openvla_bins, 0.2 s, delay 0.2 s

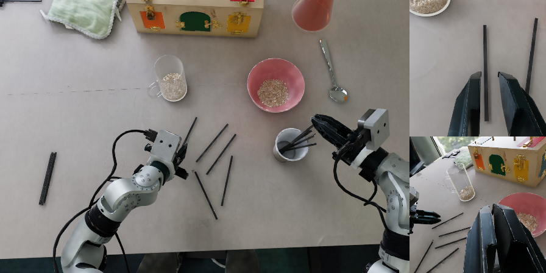R 209 -29 671, -70 -60 39, 71 -56 43, 2. L -55 20 845, 38 -49 78, 90 39 -18, 16. Camera 860, -1 -23 -97

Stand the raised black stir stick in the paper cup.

127 130 134 128 128 128 0 128 127 139 126 127 127 53
